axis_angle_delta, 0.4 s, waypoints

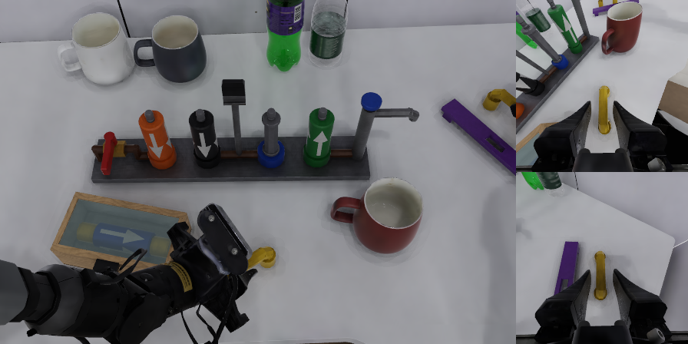R 495 -418 57, 59 39 -71, 61 -79 7, 35. L 221 29 64, 49 -49 -72, -80 -58 -15, 35. Camera -23 -13 719, 50 3 -86, 2 -100 -2

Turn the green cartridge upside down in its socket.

right position: -1.4 -0.8 1.2; rotation: 0.04 0.84 0.54 1.0; gripper: 3.6
left position: 2.0 -1.0 2.0; rotation: -0.29 -0.15 0.95 6.8; gripper: 5.0
